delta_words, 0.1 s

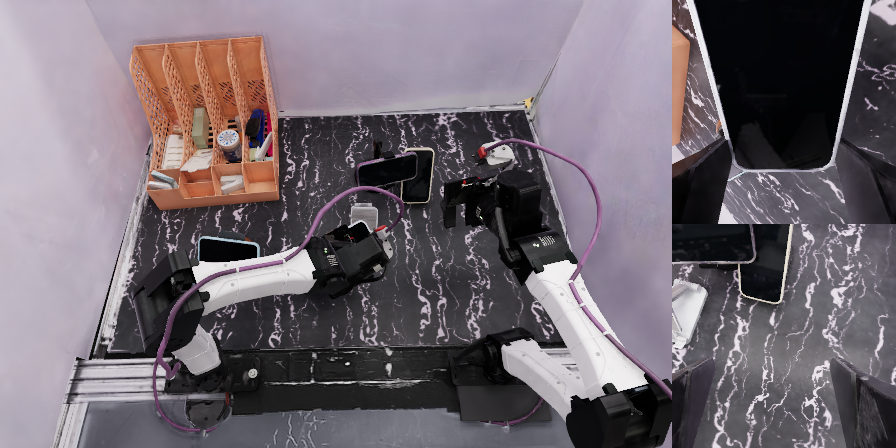R 245 734 487, -21 45 87, 97 -1 24, 87. L -47 844 399, -1 76 65, 46 58 -67, 76. Camera 957, -2 86 50, 100 3 0

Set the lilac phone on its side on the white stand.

R right 0 open 1 L right 24 up 38 away 67 tipaway 19 cw 13 tipleft 8 close 41
